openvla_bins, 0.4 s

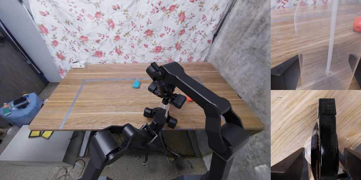R 171 51 593, 30 45 84, 72 47 -51, 47. L 170 128 674, 44 -47 77, 89 32 -32, 53. Camera 644, -2 -69 -72

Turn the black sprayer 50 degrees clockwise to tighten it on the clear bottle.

127 126 125 128 128 128 229 128 128 128 128 128 128 37
